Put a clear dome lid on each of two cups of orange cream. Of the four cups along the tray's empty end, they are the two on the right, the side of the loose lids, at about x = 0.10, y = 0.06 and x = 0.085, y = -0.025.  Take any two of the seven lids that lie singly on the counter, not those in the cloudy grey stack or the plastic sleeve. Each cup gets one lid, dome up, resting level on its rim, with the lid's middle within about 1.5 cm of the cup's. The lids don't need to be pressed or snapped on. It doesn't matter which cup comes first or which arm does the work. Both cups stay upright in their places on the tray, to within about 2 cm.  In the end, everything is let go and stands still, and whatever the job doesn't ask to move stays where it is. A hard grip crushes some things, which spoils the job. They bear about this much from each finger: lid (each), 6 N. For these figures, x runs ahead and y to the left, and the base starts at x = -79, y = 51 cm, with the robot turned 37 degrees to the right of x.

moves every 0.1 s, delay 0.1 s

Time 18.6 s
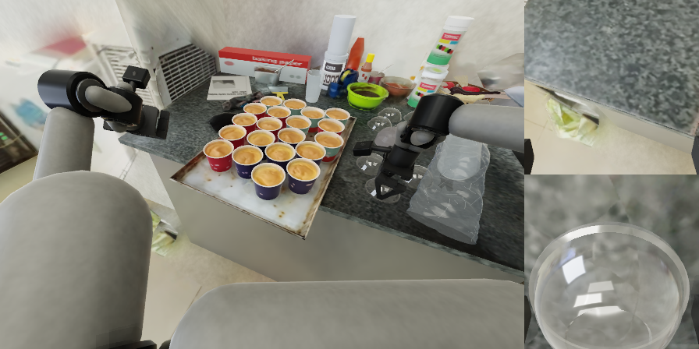C545 R585609348500600500552500585086e613528276 L426576370486567573598520500089e427581272

R500499500500500500494
hold
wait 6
R500499500500499500505
R500500500499499500505
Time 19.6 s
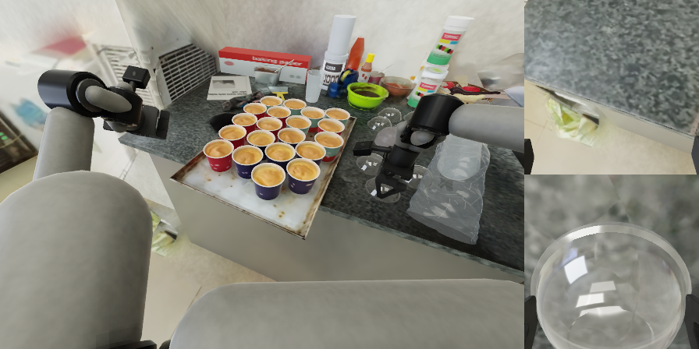C545 R585609348500600500552500585081e613528276 L426576370486567573598520500089e427581272

R500500499499500500496
R500501498499500500495
R499501497
R500500498
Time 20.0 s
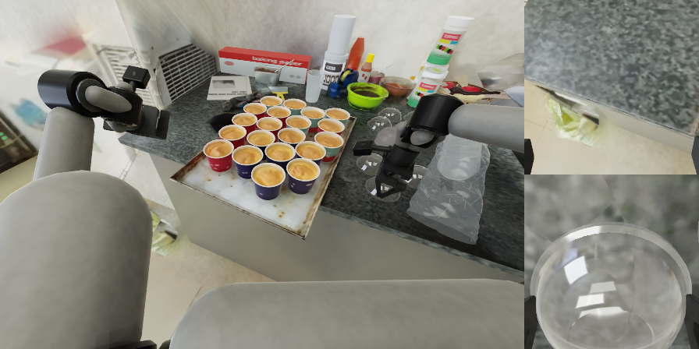C545 R586609348500600501552499585080e613527276 L426576370486567573598520500089e427581272

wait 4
R500482499
R500463499
R495448501
R492444501
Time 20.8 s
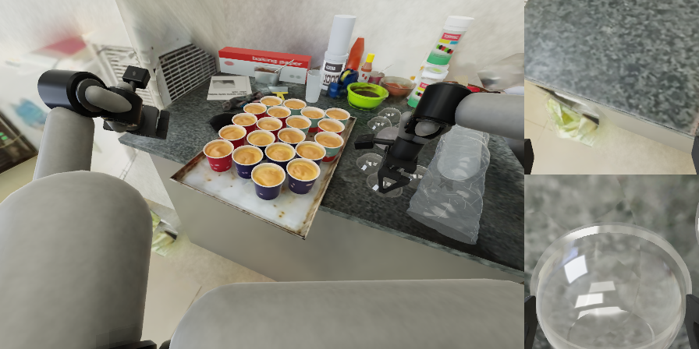C545 R584598348499600500552501585080e612523275 L426576370486567573598520500089e427581272

R476452499
R465459500
R457474500
R458485500
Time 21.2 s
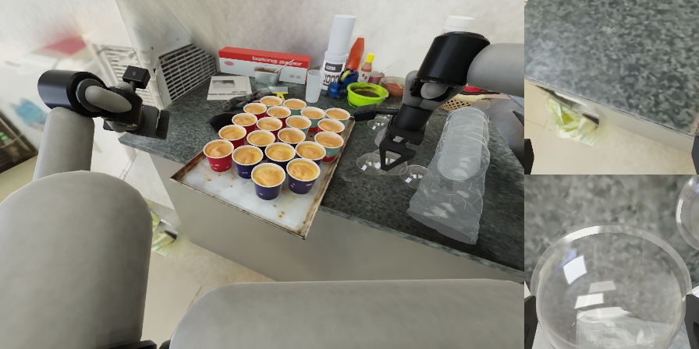C545 R573581348500600501553500585080e609516277 L426576370486567573598520500089e427581272

R462492499
R461497497
R460498498
R460498499e479496522
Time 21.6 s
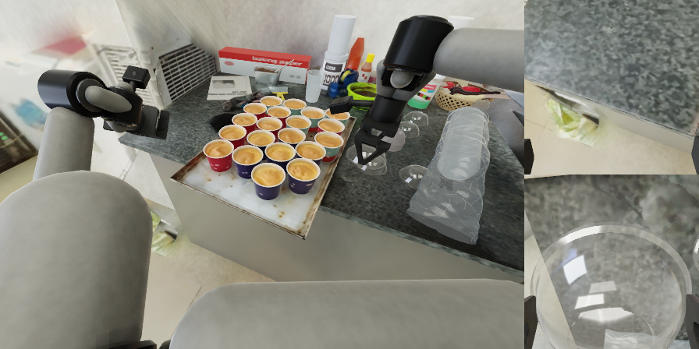C545 R561579347500600500553500585080e603516284 L426576370486567573598520500089e427581272

R459497501e474488520
R462497502
R463498502
R463500500
